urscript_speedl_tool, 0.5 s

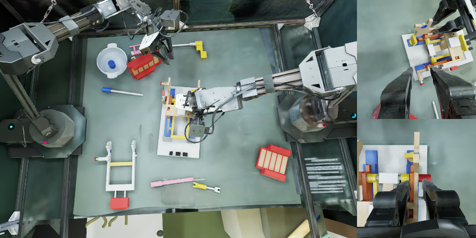R 63 780 275, 1 96 29, 100 1 -8, 16. L -35 698 396, 54 71 -44, -29 -33 -90, 25. Camera 861, -1 97 26, 100 1 0

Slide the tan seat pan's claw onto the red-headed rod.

speedl(in_tool([0.003, -0.001, -0.016, 0.00, 0.00, 0.00]), a=5) # right
rq_move(190) # right
speedl(in_tool([0.000, 0.000, 0.000, 0.00, 0.00, 0.00]), a=5) # left
rq_move(149) # left
